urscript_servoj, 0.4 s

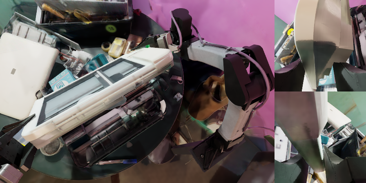R joints -7 115 71 26 -89 -54, 461 -185 176, 13 99 0, 80 -10 60, 24. L joints 10 82 61 1 90 60, 351 190 292, 17 -99 0, -75 -13 -65, 46. Camera 150 7 764, 28 -18 -94, -53 -85 1
servoj([-0.1191, 2.0109, 1.2449, 0.4571, -1.5582, -0.9455]) # right
rq_move(184) # right
servoj([0.1768, 1.4314, 1.0656, 0.0218, 1.5728, 1.0557]) # left
rq_move(119) # left

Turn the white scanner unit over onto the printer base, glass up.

servoj([-0.1088, 2.0119, 1.1550, 0.6200, -1.4913, -1.3788]) # right
rq_move(255) # right
servoj([0.2137, 1.2982, 0.6629, 0.2541, 1.4726, 1.5345]) # left
rq_move(255) # left
